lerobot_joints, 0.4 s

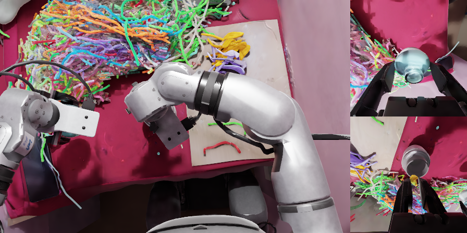R joints -100 -12 74 29 -21 -48 73, 270 69 129, 16 7 -98, -45 89 -1, 15. L joints -101 92 -101 -7 -11 5 -73, 253 257 133, -1 1 -100, -96 29 1, 67. Camera 156 -17 718, 14 8 -99, -10 -99 -10
{"right_j1.pos": -99.9, "right_j2.pos": -12.0, "right_j3.pos": 74.4, "right_j4.pos": 29.2, "right_j5.pos": -21.0, "right_j6.pos": -47.5, "right_j7.pos": 72.7, "right_grip.pos": 19, "left_j1.pos": -101.1, "left_j2.pos": 92.0, "left_j3.pos": -101.4, "left_j4.pos": -6.8, "left_j5.pos": -10.7, "left_j6.pos": 4.6, "left_j7.pos": -73.0, "left_grip.pos": 85}

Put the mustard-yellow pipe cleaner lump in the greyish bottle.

{"right_j1.pos": -100.7, "right_j2.pos": -9.4, "right_j3.pos": 74.6, "right_j4.pos": 31.5, "right_j5.pos": -20.0, "right_j6.pos": -46.7, "right_j7.pos": 73.1, "right_grip.pos": 0, "left_j1.pos": -101.1, "left_j2.pos": 92.0, "left_j3.pos": -101.4, "left_j4.pos": -6.8, "left_j5.pos": -10.7, "left_j6.pos": 4.6, "left_j7.pos": -73.0, "left_grip.pos": 69}
